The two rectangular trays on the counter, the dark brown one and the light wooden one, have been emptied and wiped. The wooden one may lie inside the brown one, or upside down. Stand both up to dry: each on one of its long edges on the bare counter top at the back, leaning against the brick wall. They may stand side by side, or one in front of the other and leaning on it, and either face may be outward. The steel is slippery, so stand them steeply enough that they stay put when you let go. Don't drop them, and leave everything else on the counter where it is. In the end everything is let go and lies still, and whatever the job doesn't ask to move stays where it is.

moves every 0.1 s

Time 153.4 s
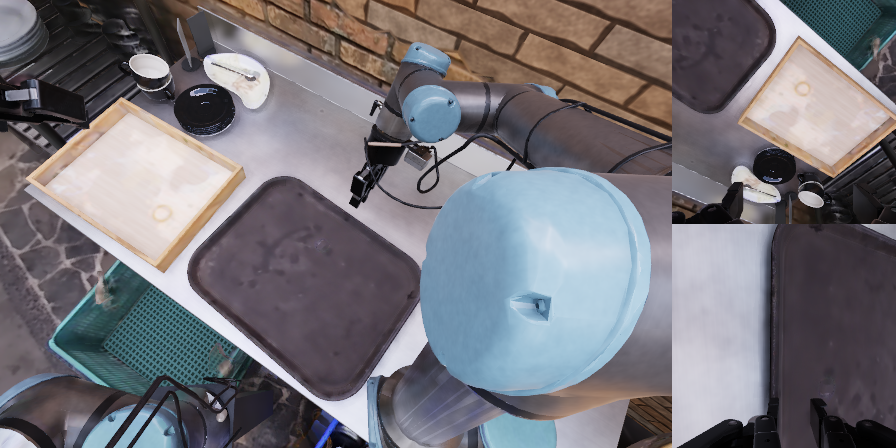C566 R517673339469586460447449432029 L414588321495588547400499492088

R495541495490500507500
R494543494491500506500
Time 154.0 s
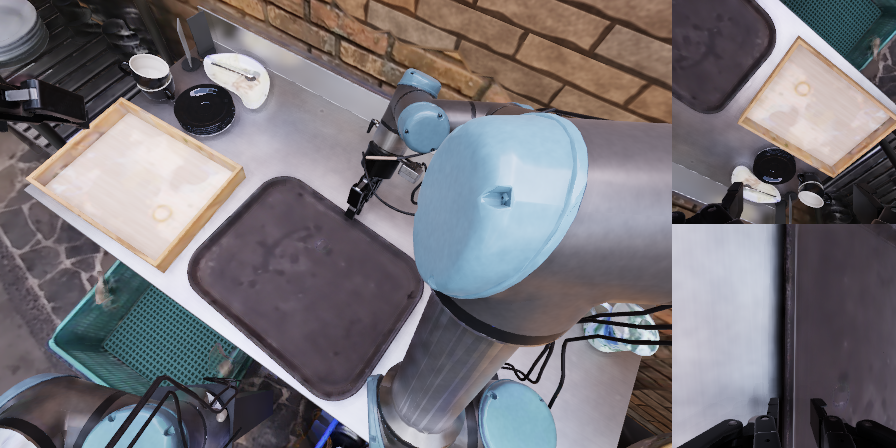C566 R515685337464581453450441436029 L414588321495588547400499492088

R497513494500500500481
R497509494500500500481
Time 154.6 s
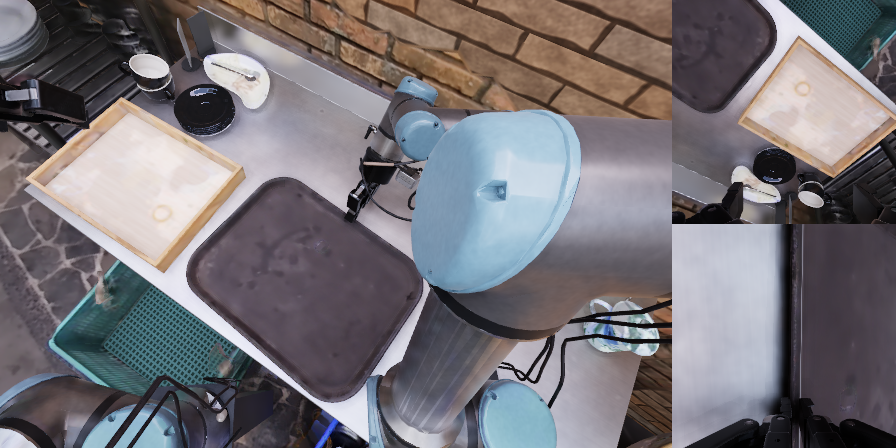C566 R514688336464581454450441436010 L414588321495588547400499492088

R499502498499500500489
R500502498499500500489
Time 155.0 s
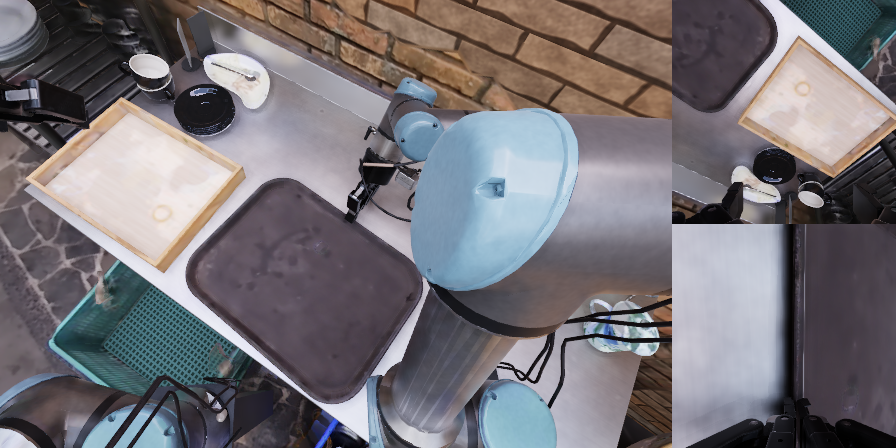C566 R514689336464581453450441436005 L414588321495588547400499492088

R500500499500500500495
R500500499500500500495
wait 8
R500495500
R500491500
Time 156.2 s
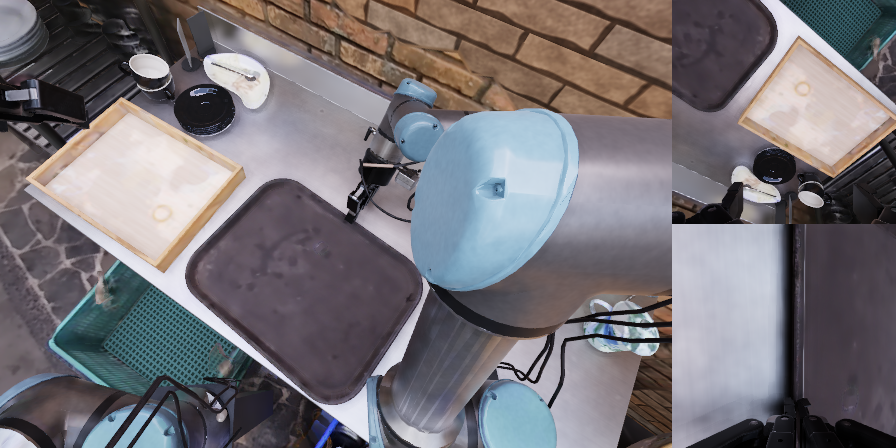C566 R514689335464580453450441437005 L414588321495588547400499492088

R500478500
R500466501499500501495
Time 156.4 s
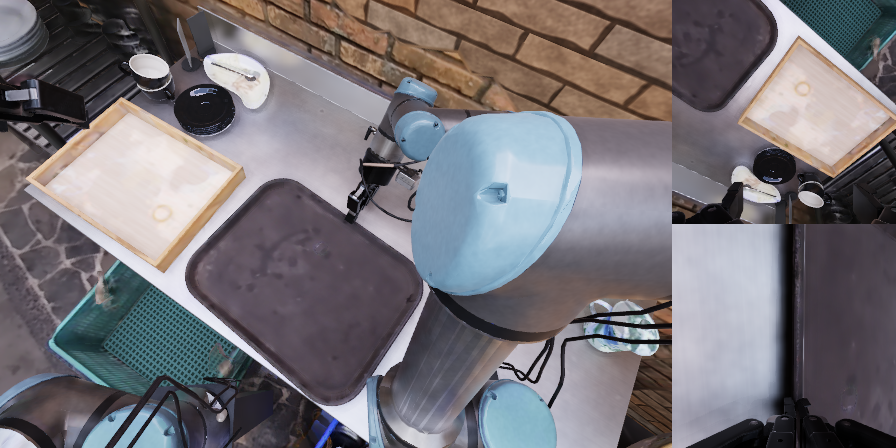C566 R514688335464580453450440437005 L414588321495588547400499492088

R501447503
R501433504499499502495
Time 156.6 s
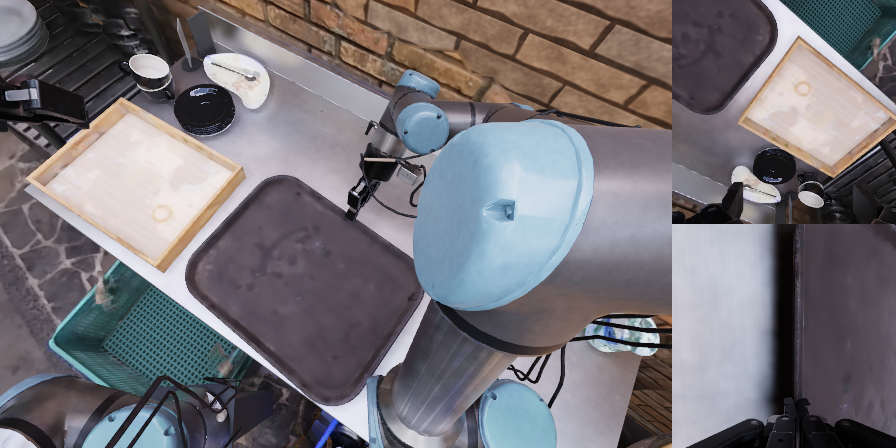C566 R514682335464580452451440437004 L414588321495588547400499492088

R504420507502499500495
R506412511505499497496
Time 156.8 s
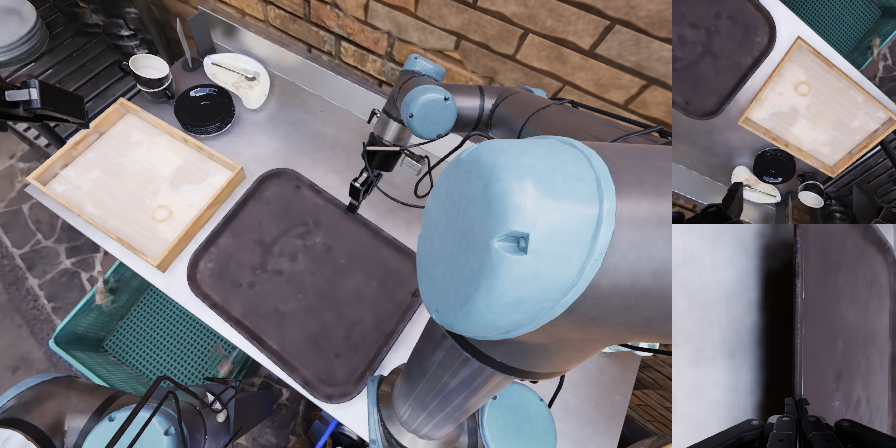C566 R514673335463580452451440437003 L414588321495588547400499492088

R510408517511498492496
R513406522516498488497
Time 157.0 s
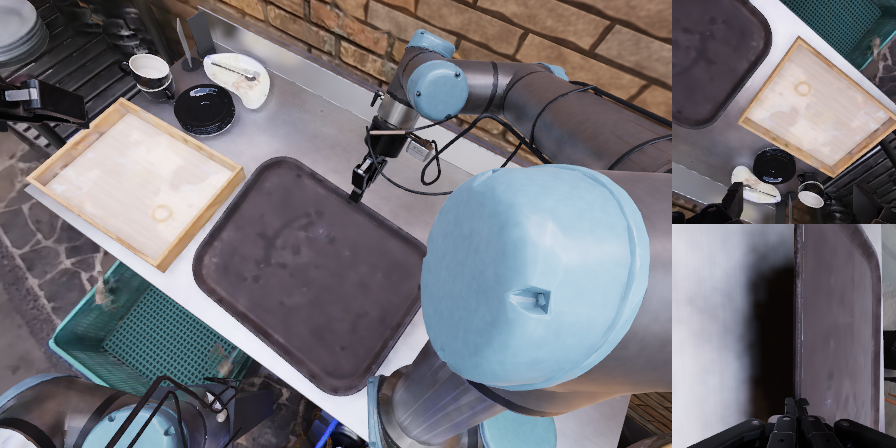C566 R515662337466582454450443435003 L414588321495588547400499492088

R515407528521498485497
R518408534525498482497
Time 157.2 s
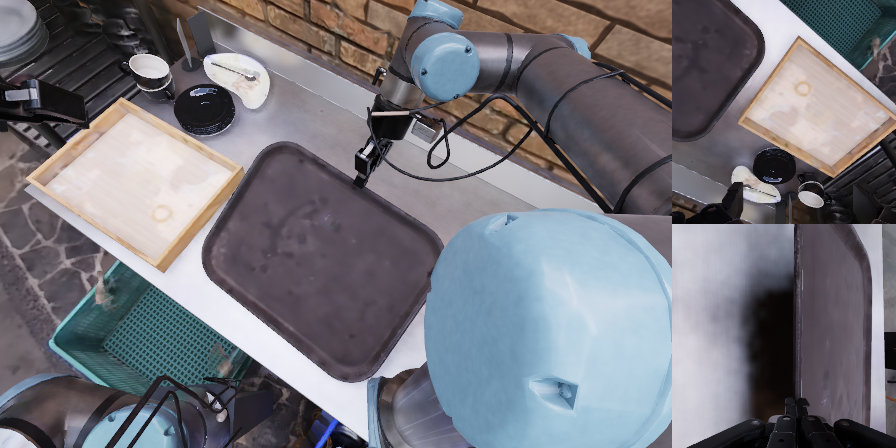C566 R517651340471587461448451430003 L414588321495588547400499492088

R520411541527498481497
R521413547529497480497
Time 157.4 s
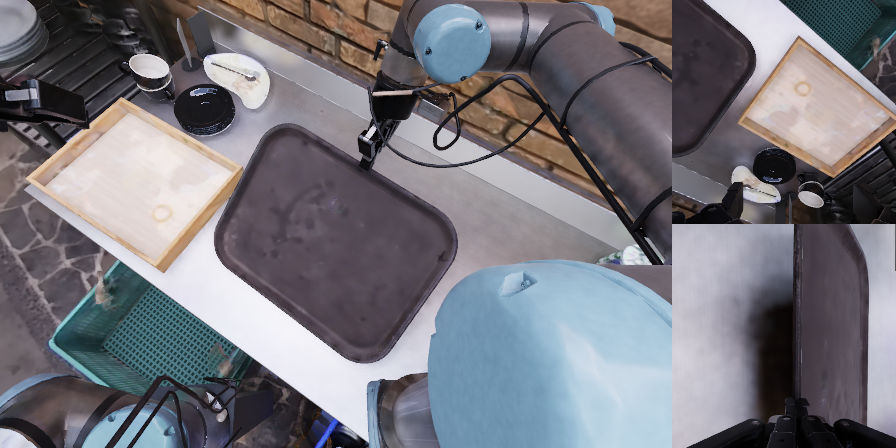C566 R518644343477592468446460426003 L414588321495588547400499492088

R522417555530497480497
R523421561530497480497
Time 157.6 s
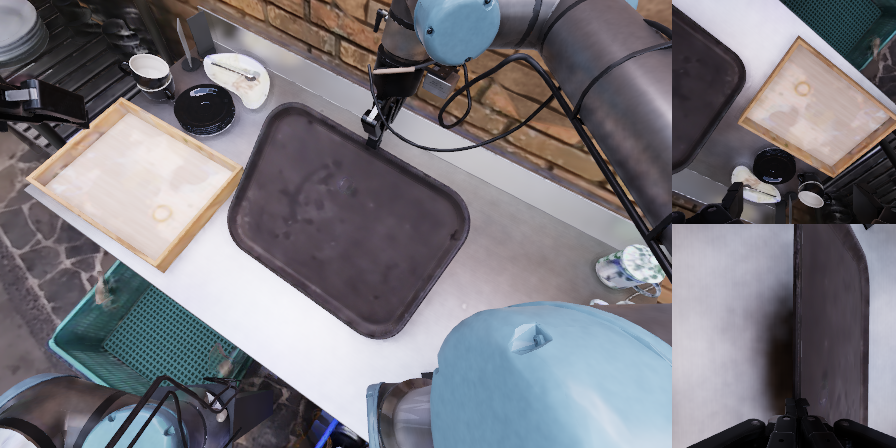C566 R522632351487597481444477420003 L414588321495588547400499492088

R523428569529497480497
R524433575529498481497
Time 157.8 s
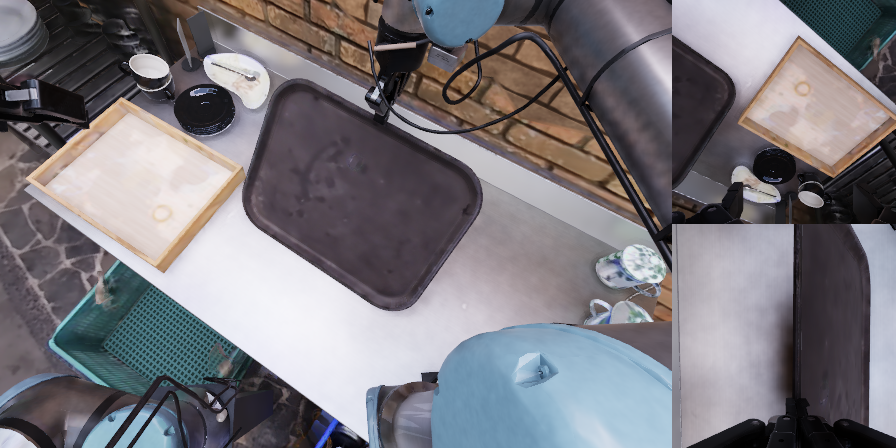C566 R524623359496600493444492418003 L414588321495588547400499492088

R525441580527498482497
R526448584526498483497
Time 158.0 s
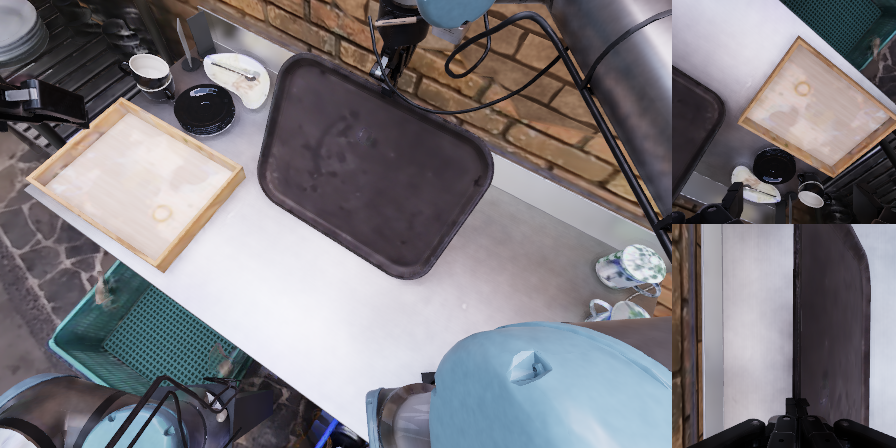C566 R527616368503600505444506417003 L414588321495588547400499492088

R528456585523498485497
R530462584522499486497
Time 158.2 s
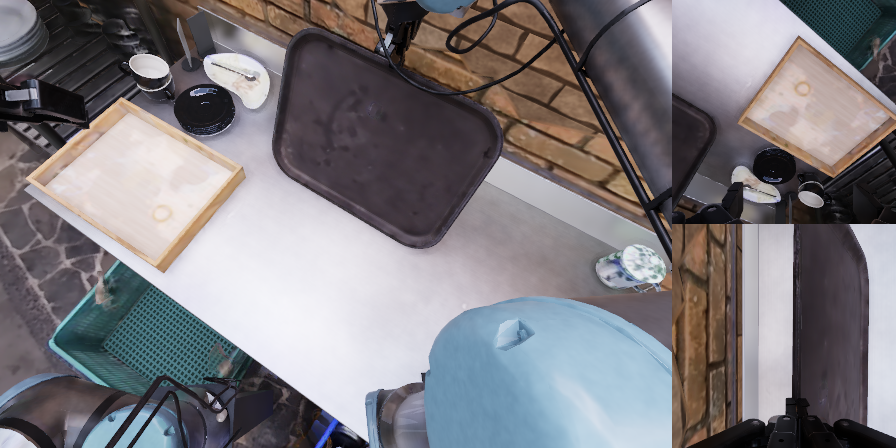C566 R530612376508599512446515417003 L414588321495588547400499492088

R529470576518499489497
R528476567516500490497
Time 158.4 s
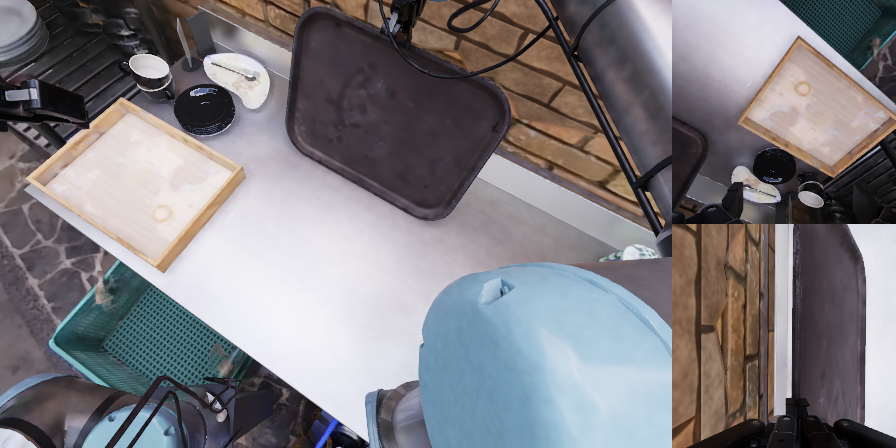C566 R534607387515596522448527419003 L414588321495588547400499492088

R527482557513500492497
R526486550511500493497
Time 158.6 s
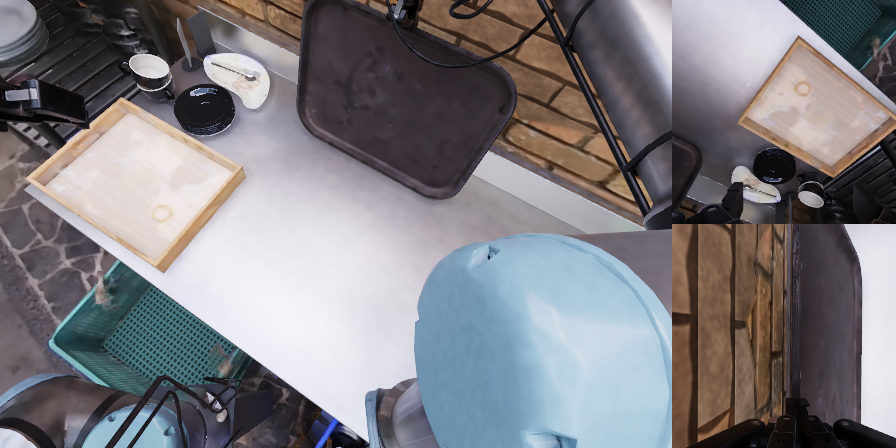C566 R536606393517595527448532420003 L414588321495588547400499492088

R522489540509500495497
R519491532507500496497
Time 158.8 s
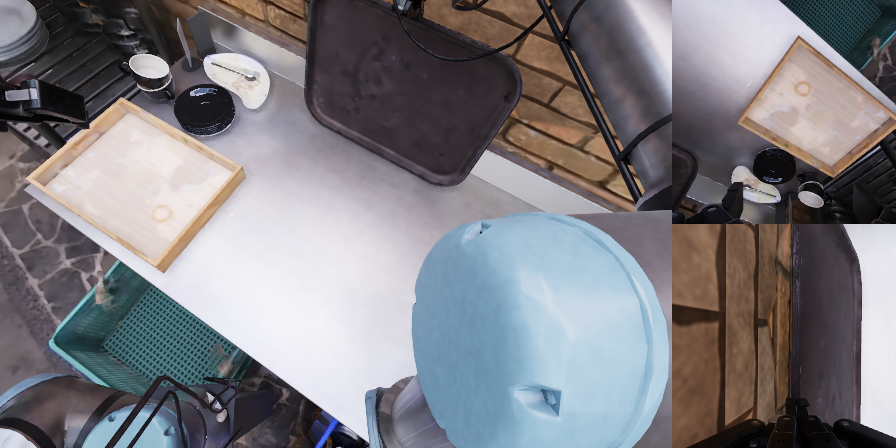C566 R540604400520593531450537422003 L414588321495588547400499492088

R513493521505500497497
R509495514503500498497
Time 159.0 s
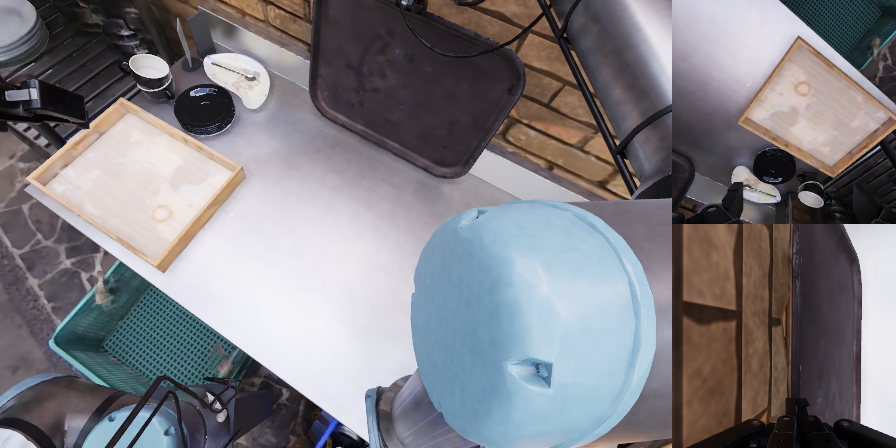C566 R541604402521592533450539423003 L414588321495588547400499492088

R505496508
R503496505
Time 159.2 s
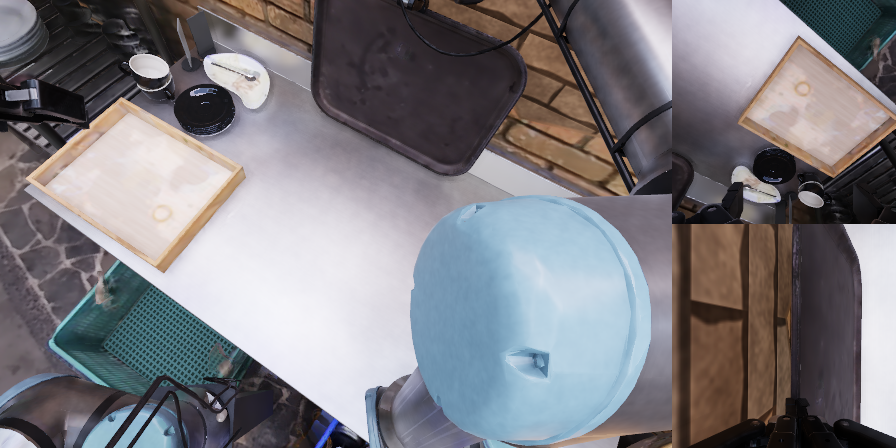C566 R542604403522592534450540423003 L414588321495588547400499492088

R502496503
R502496502
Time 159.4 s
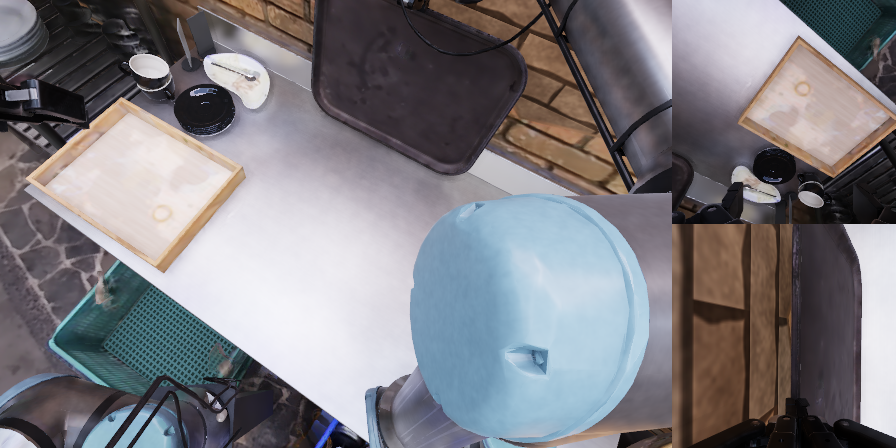C566 R542603404522592534450540423003 L414588321495588547400499492088

R502497502
R502498501
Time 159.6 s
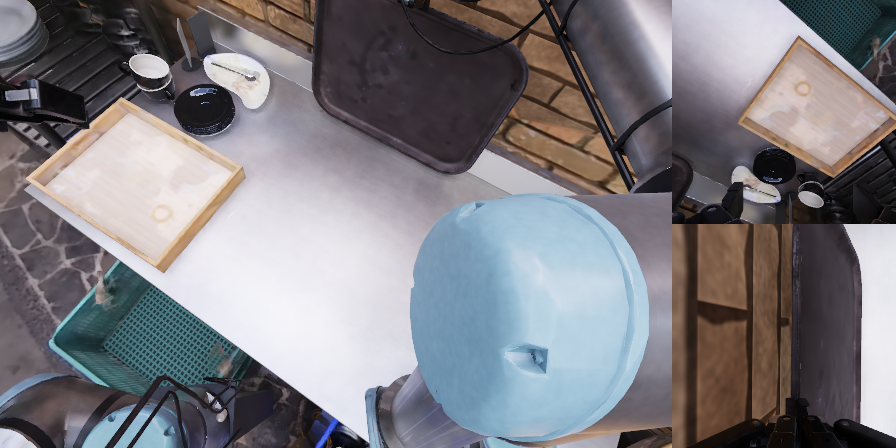C566 R542603404522591534450541423003 L414588321495588547400499492088

hold
hold
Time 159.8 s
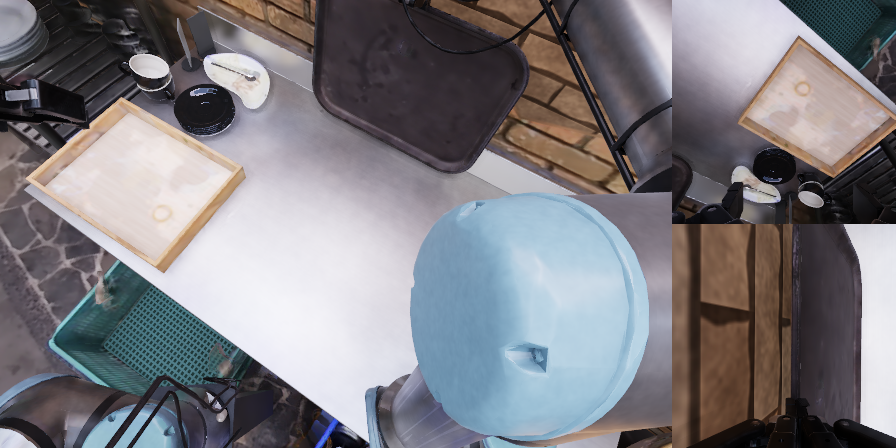C566 R542603404522591534450541423003 L414588321495588547400499492088

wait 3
R499503499499500501497
R499505499498501502497
R499507499498501502497
R499508499498501502497
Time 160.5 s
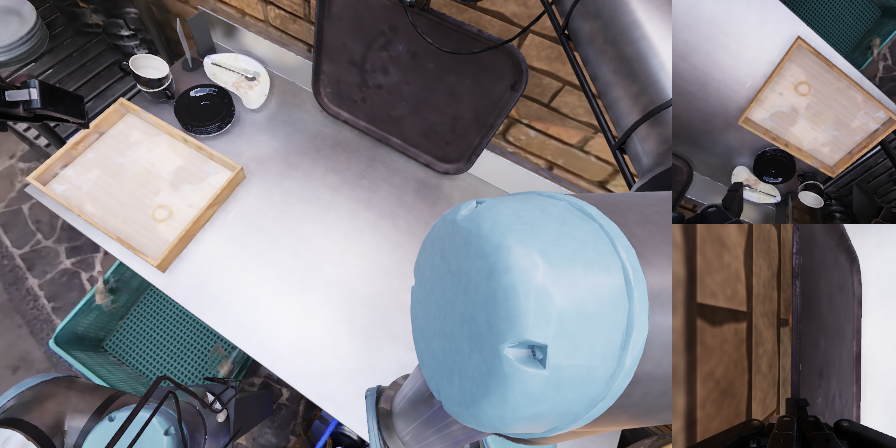C566 R542603404521592533450540423003 L414588321495588547400499492088

R499506500
R500505500
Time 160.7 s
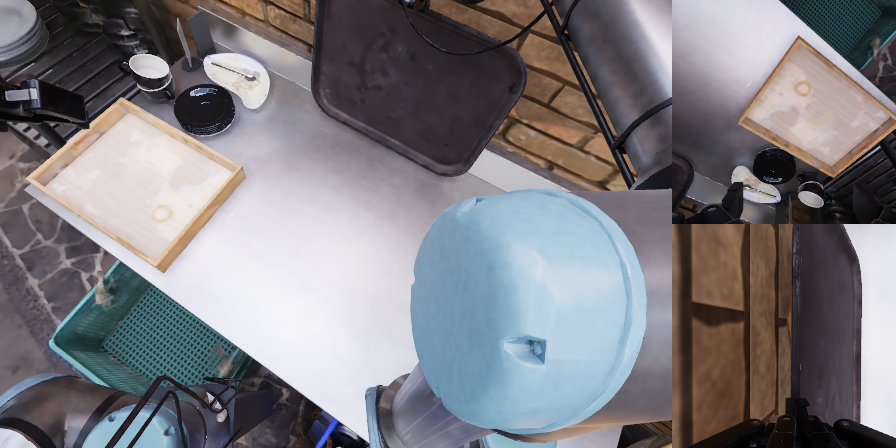C566 R542604404521592533449539423003 L414588321495588547400499492088

R500503500499500500514
R500503500499500500506
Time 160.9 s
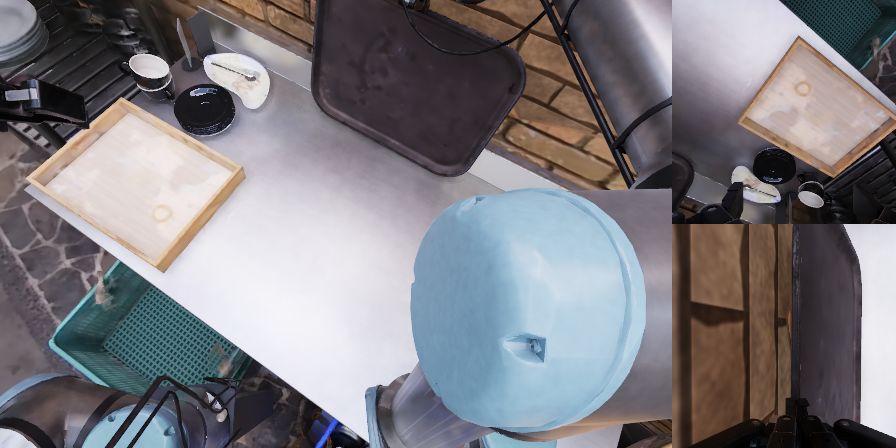C566 R542604404521592533449539423003 L414588321495588547400499492088

R500502500499500500506
R500502500499500500506
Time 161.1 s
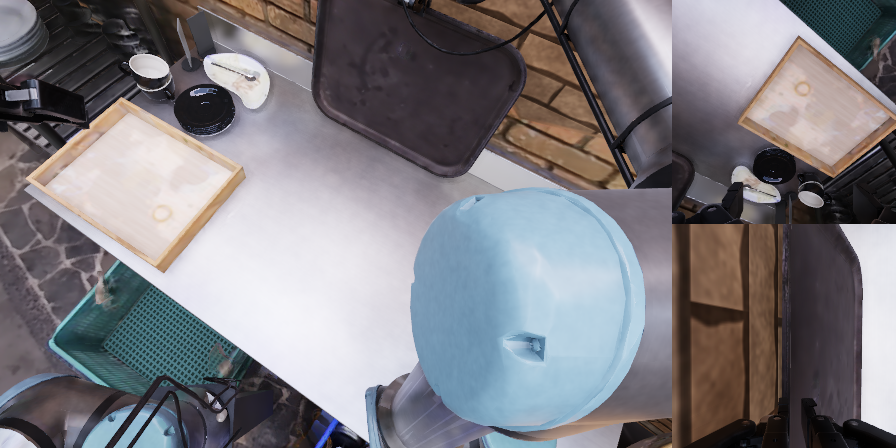C566 R542604404521592533449539423012 L414588321495588547400499492088

R500502500499500500495
R500502500
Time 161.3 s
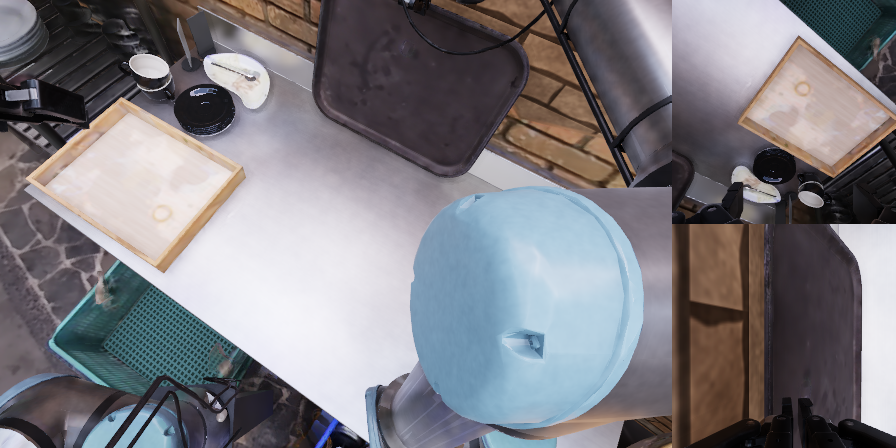C566 R542605404521592532449538423008 L414588321495588547400499492088

hold
hold
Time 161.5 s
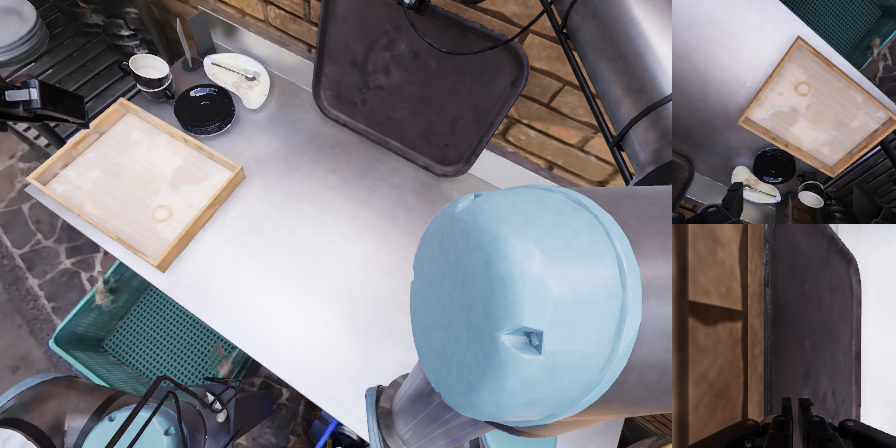C566 R542605404521593532449538423009 L414588321495588547400499492088

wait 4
R499500500500500500507
R499500500500500500506
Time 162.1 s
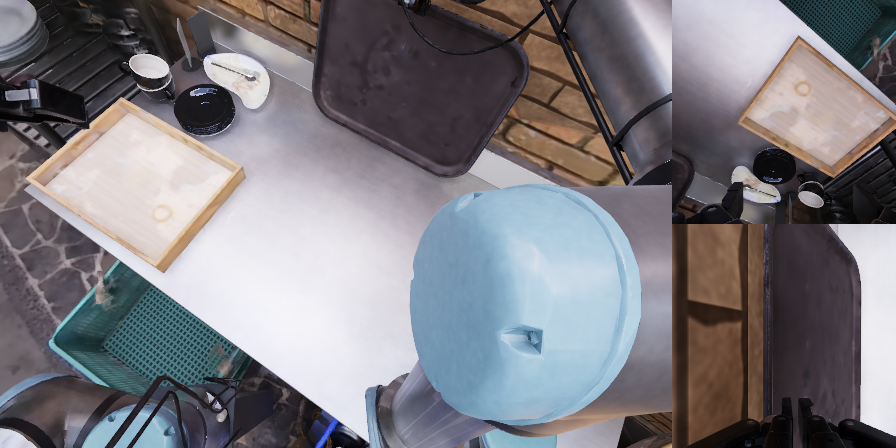C566 R542605404521593532449538423009 L414588321495588547400499492088

R499500500500500500506
R500500500500500500506
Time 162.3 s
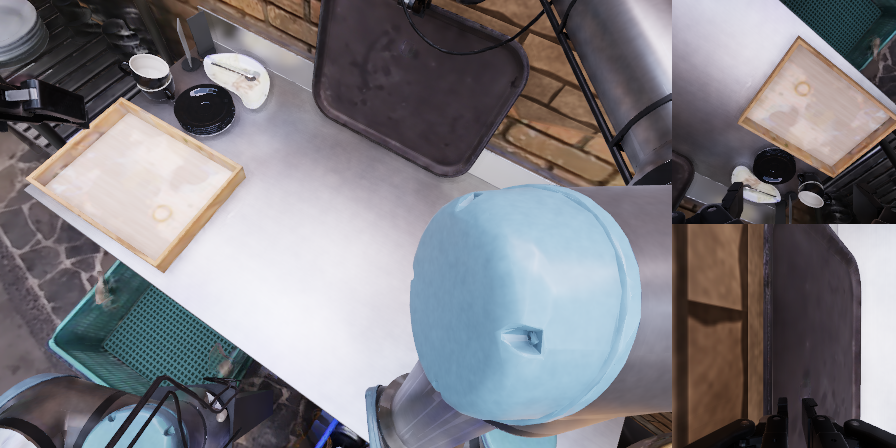C566 R542605404521593532449538423015 L414588321495588547400499492088

hold
hold
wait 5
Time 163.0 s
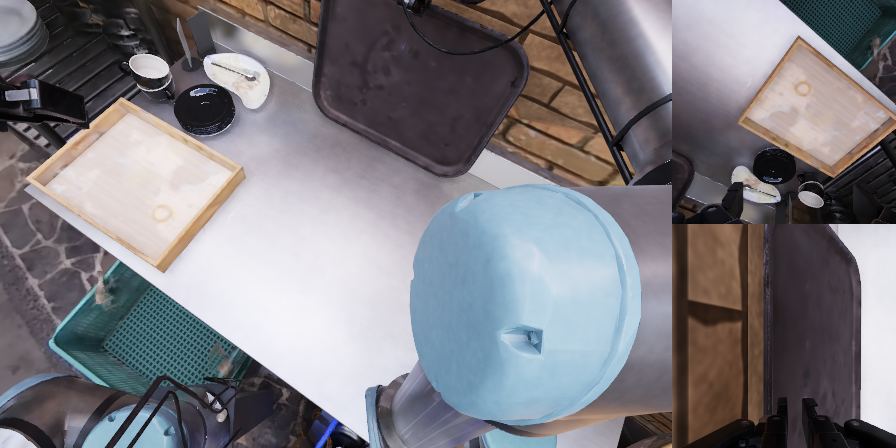C566 R542605404521593532449538423015 L414588321495588547400499492088

R498494498 L500505504499498500460
R497489496 L500509508498497499460
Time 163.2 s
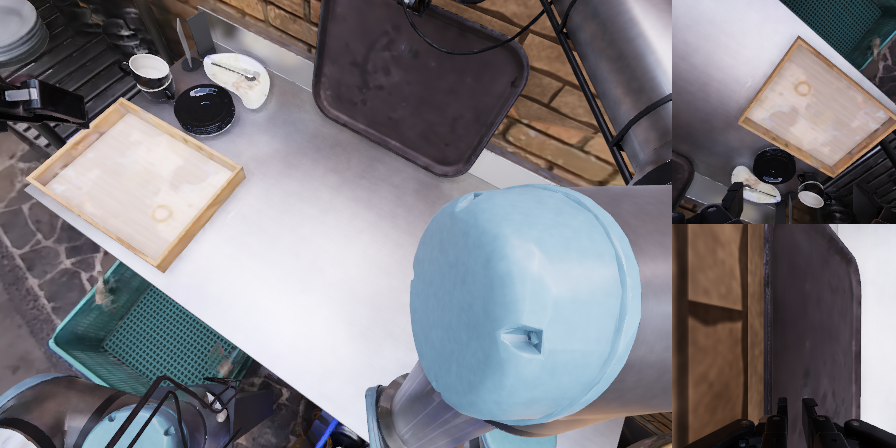C566 R542605404521593532449538423015 L414589321495588547400499492087

R495478492 L499524519496492498460
R492468489 L498536530494488497490
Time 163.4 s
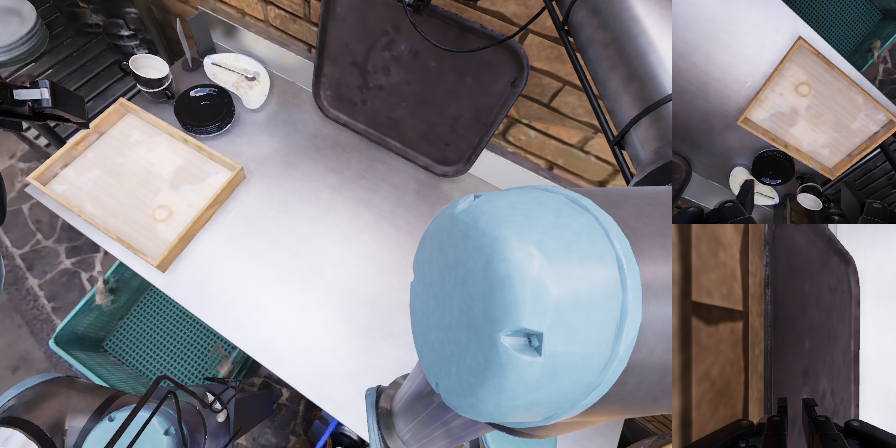C566 R542603403521593531449538423015 L414591323495589546401500489064

R499459471502505504500 L497553543491482496460
R505455454504510507500 L496566553489478495472
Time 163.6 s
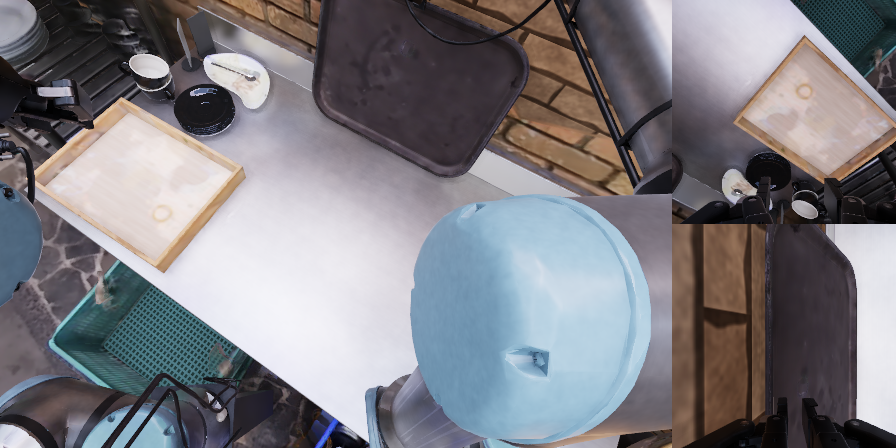C566 R541598401520593532448538423015 L414596328493590543402501483047

R520463433506517513500 L496575561488475494481
R533475417508524518500 L495581565487473494481
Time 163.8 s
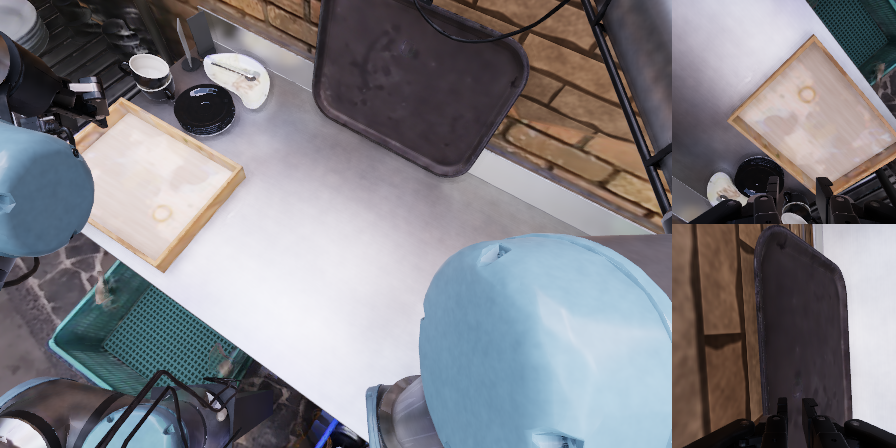C566 R542594396519593533444537426015 L414602333492592539403502475034

R542485407509528521500 L495583567486472493494
R547492401510531523500 L495584567486472493500
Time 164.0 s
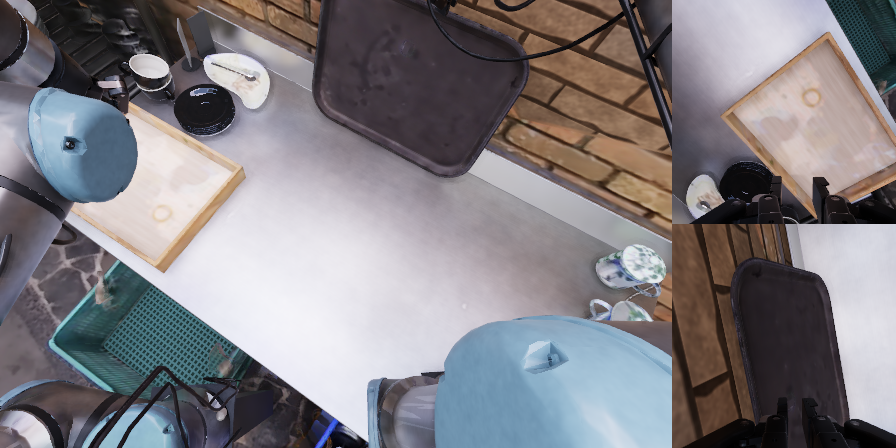C566 R548591383514593534431534436015 L413615343490595531408503462029

R550496398510532524500 L495584568486472493500
R551498397510533525500 L495585568486472493500
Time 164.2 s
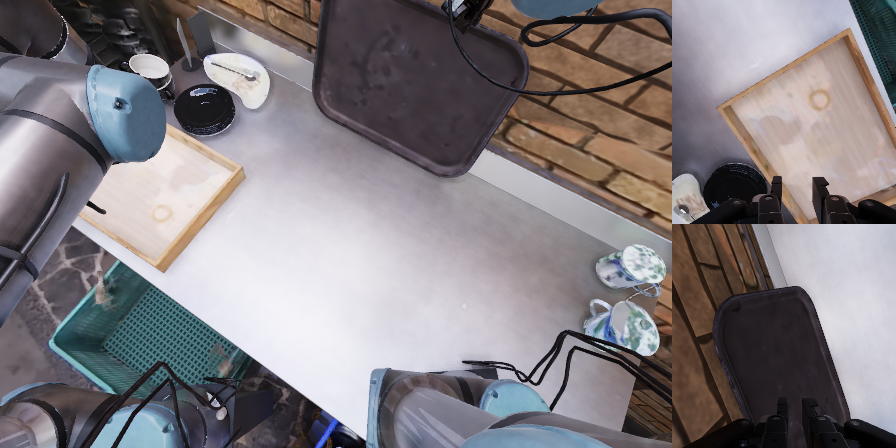C566 R554590371509593537420529447015 L412624351490597524413503451028

R551499397510533525500 L496585568486472493500
R551499397511533525500 L496585569486472493500
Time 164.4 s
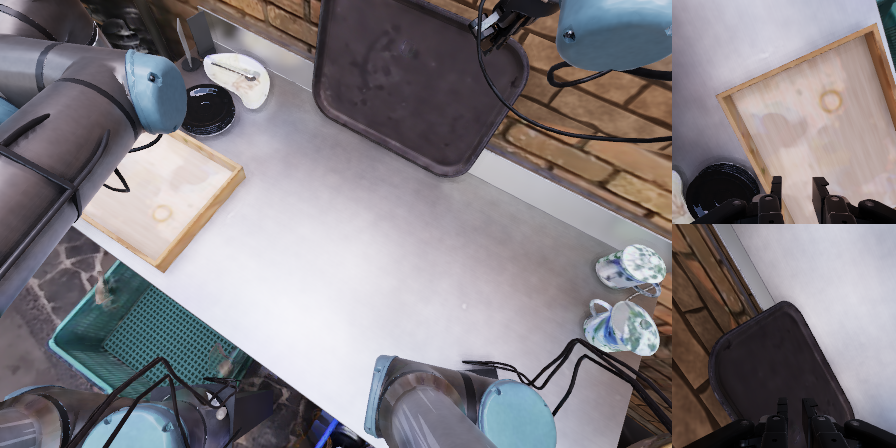C566 R561589358505592539411522460015 L412634359490598517419502441028

R547499403510531524500 L496585569486472493500
R544500409510529522500 L496585569486471493500
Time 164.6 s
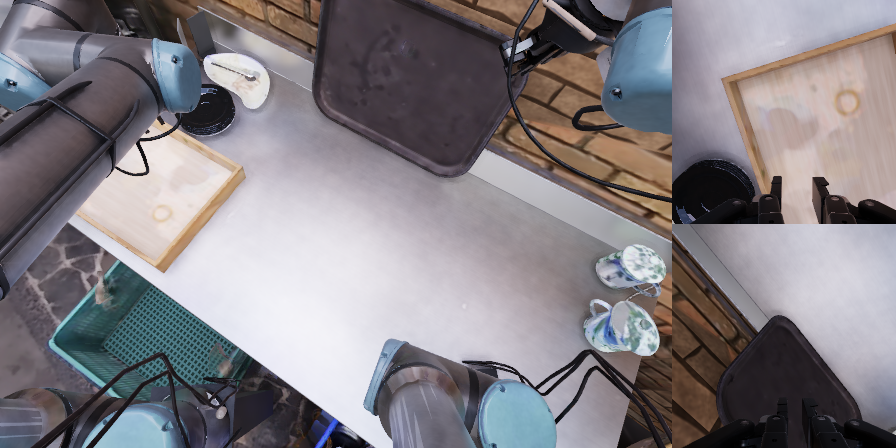C566 R567589346501590543405514473015 L412644368492599510427501432028

R534500427508524518500 L496580564487473494500
R526501444506518514500 L496574558488475494500
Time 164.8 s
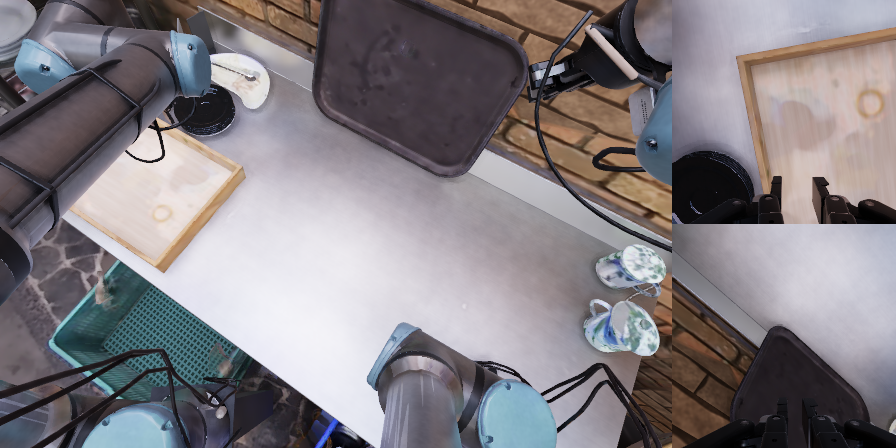C566 R571589338499589545402508482015 L411652374493600505433499426028

R516501464504512509500 L497559546491481496500
R509501479502507505500 L497546535493485497500
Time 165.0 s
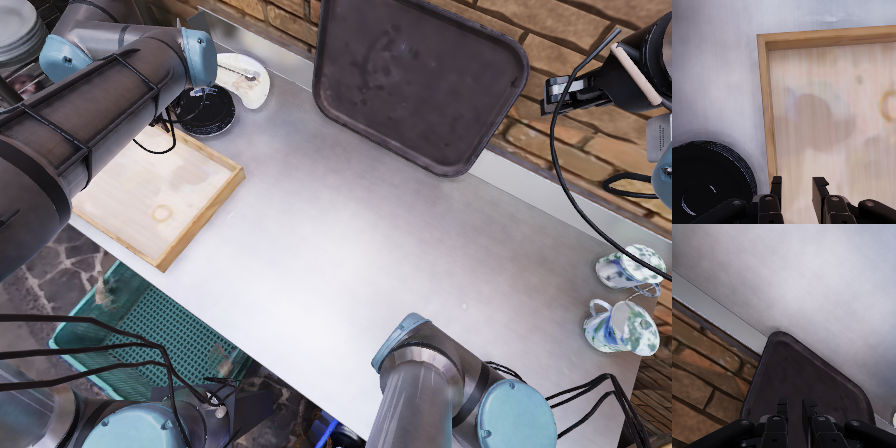C566 R574589331498588548401503490015 L411662382495600499442496419028

R504501489501504503500 L498530523495490498500
R501501494 L499518513497494499500
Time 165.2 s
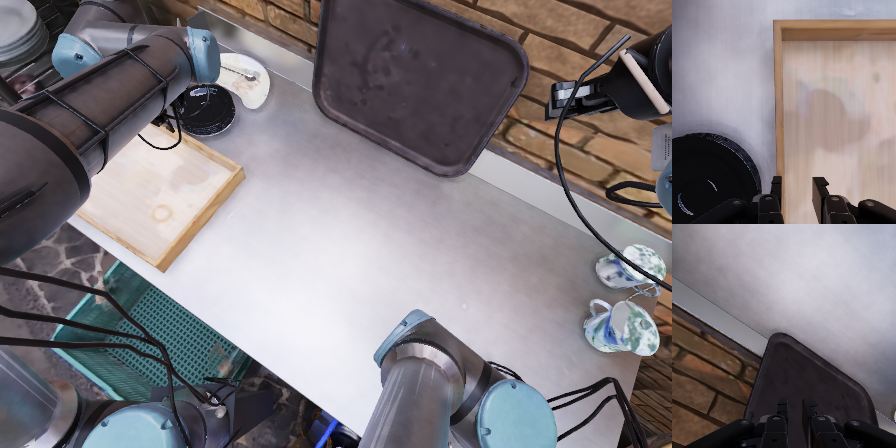C566 R575589330497587549400501492015 L411666385496600496446495416028

R500501497 L499510507498497499500
L500505503
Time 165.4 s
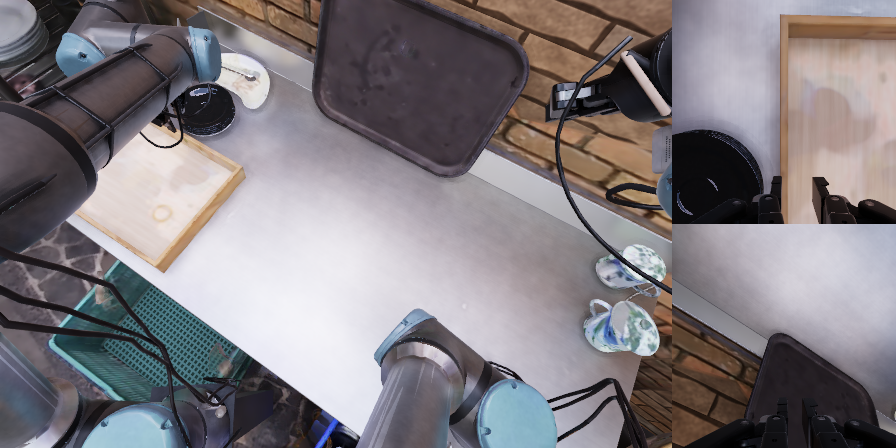C566 R575589329497587549400501493015 L411667386497600496447495415028

L500503501
hold
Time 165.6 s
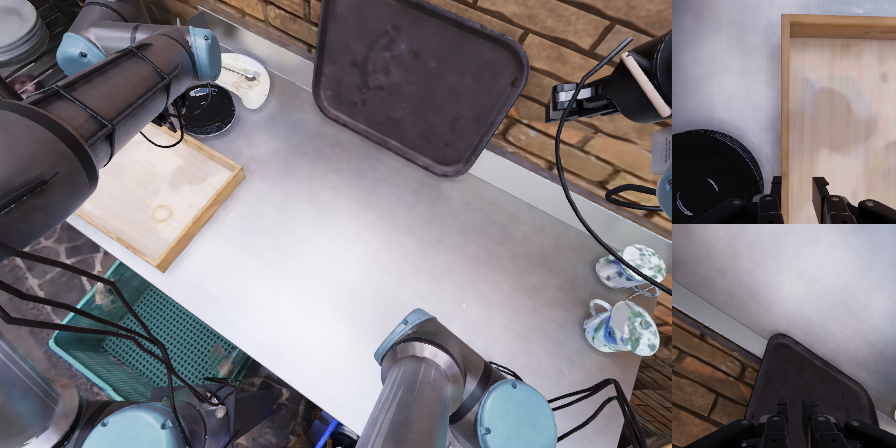C566 R575589329497587549400501493015 L411667386497600495447494415028

hold
hold
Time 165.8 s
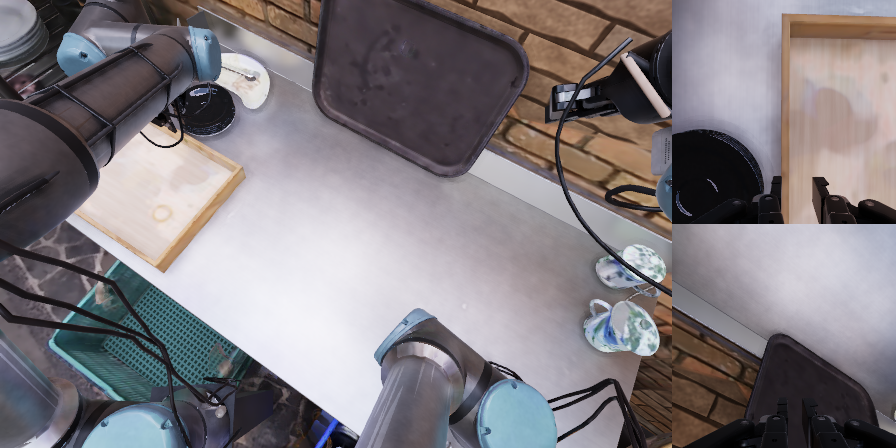C566 R575589329497587549400501493015 L411668386497600495447494415028

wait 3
L501507500502500499500
L503514500503500498500
L504527500504500498500
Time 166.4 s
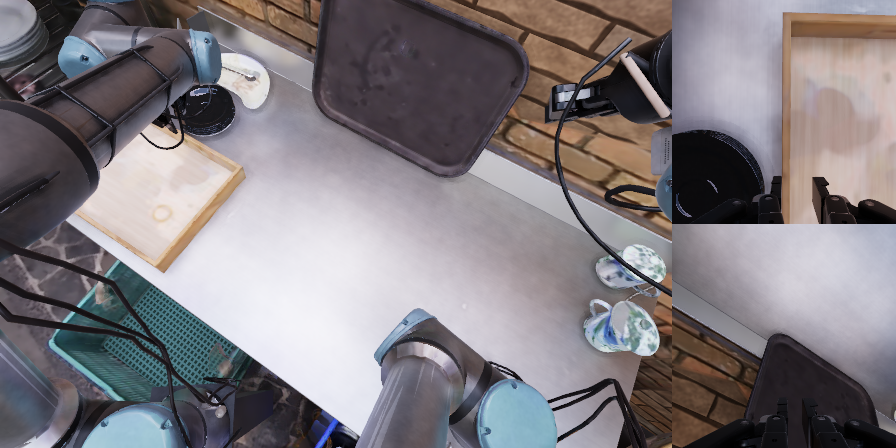C566 R575589329497587549400501493015 L411669386498600496448496415028

L504536500505500497500
L504543500504500498500
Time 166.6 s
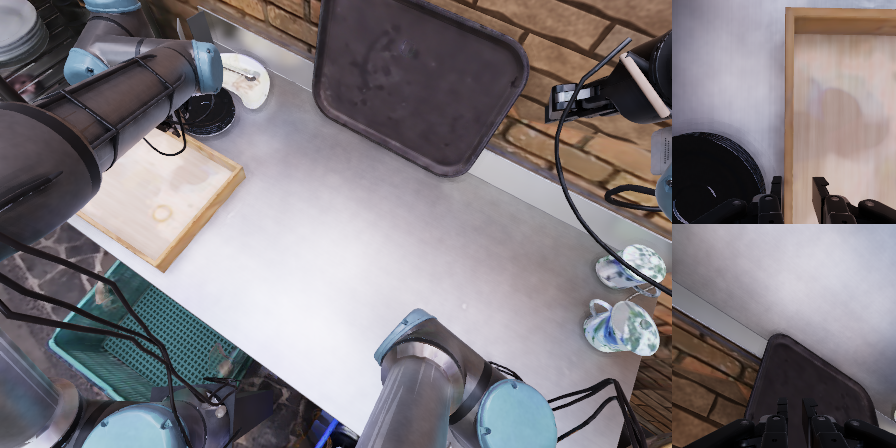C566 R575589329497587549400501493015 L411673386499600498448498415028

L502546500503500499500
L501543500
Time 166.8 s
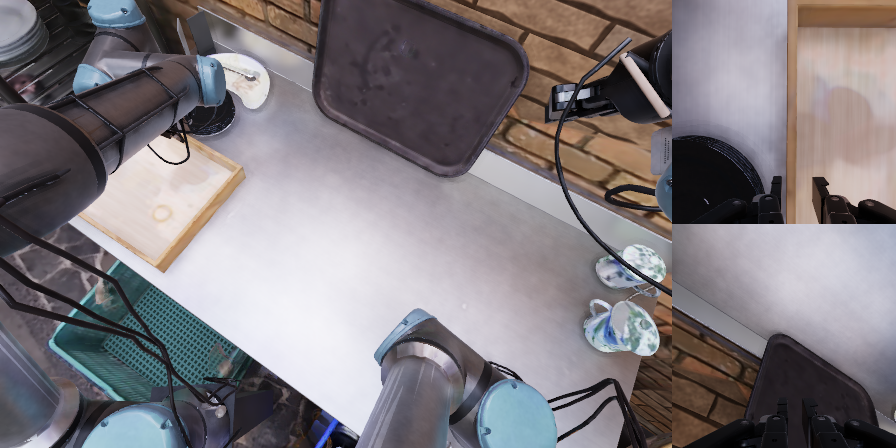C566 R575589329497587549400501493015 L412678386500600500448499415028

L501539500
L501528500500500500494
